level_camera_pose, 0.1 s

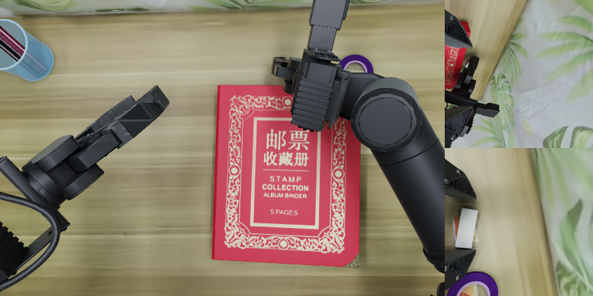R 131 706 198, 7 91 40, 98 0 -19, 71. L -115 458 90, 60 45 67, 61 -79 -2, 80. Camera 720, -4 100 6, 100 4 0
R533677299507591540598500481071 L471615272560545567561421498080

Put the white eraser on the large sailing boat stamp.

R533673300507591541598500481072
